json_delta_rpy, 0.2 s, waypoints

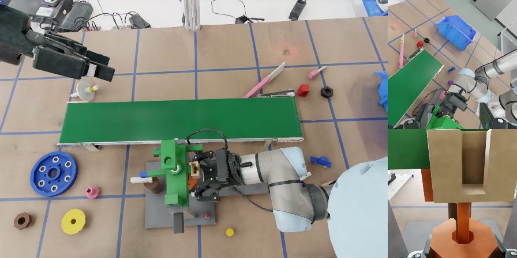R 336 35 92, -4 93 -37, 100 4 -1, 65. L 444 133 477, 1 -80 -60, -77 -39 51, 64. Camera 179 -22 807, 41 3 -91, -2 -100 -5

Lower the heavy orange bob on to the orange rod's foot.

{"right": {"position": {"x": 0.3, "y": 3.3, "z": -0.5}, "rotation": {"roll": 0.0, "pitch": -0.1, "yaw": 0.0}, "grip": 0.29}, "left": {"position": {"x": 0.0, "y": 0.1, "z": 0.0}}}
